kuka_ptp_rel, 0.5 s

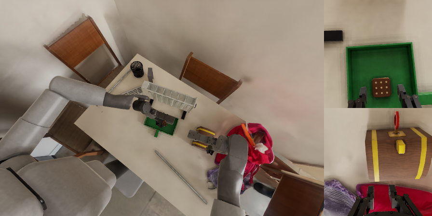R joints 112 49 -130 -73 18 3 72, 488 -382 162, 3 -7 -100, 97 24 1, 24. L joints -88 11 112 -74 -81 36 -15, 467 -100 59, 13 -49 -86, -97 -26 0, 49. Camera 353 -161 871, 22 16 -96, 58 -81 0

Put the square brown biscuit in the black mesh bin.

R: GRIP(23.5)
L: PTP_REL {A1 1.57, A2 -0.86, A3 0.79, A4 1.67, A5 0.78, A6 -1.37, A7 -0.09}
